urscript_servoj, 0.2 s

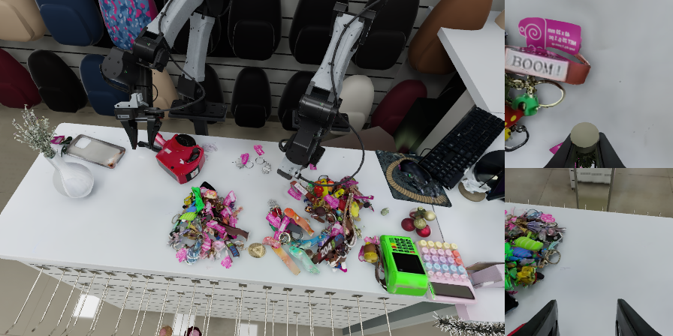R joints -24 62 42 -20 -25 -20, 323 -294 178, 81 11 -58, 14 -99 1, 39. L joints -20 96 66 -61 0 8, 268 133 63, -2 1 -100, -47 -88 0, 14. Camera 766 3 748, -57 -1 -82, -8 100 4
servoj([-0.4157, 1.0812, 0.7384, -0.3485, -0.4394, -0.3419]) # right
rq_move(154) # right
servoj([-0.3566, 1.6829, 1.1508, -1.0631, -0.0069, 0.1403]) # left
rq_move(219) # left

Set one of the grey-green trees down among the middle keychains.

servoj([-0.2875, 1.2558, 0.9568, -0.7031, -0.4647, -0.6052]) # right
rq_move(156) # right
servoj([-0.5003, 1.8734, 1.3921, -1.1021, -0.0047, 0.1809]) # left
rq_move(255) # left
